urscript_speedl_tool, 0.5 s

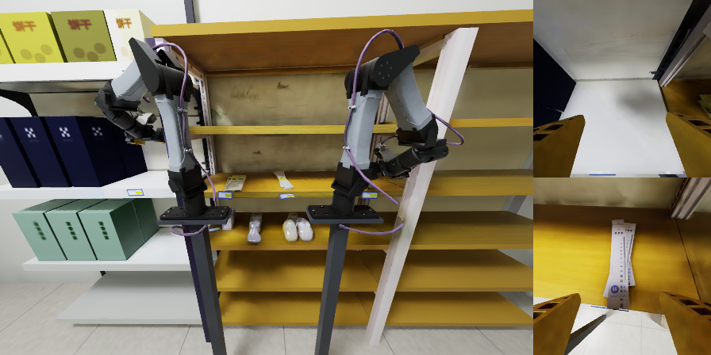R 450 205 625, -10 64 77, 99 1 12, 93. L -505 55 724, 1 56 83, 100 -1 0, 93. Camera 264, -1 31 95, 100 2 0

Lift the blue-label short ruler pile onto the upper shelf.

speedl(in_tool([0.000, 0.000, -0.001, 0.00, 0.00, 0.00]), a=5) # right
rq_move(0) # right
speedl(in_tool([0.000, 0.000, 0.000, 0.00, 0.00, 0.00]), a=5) # left
rq_move(0) # left
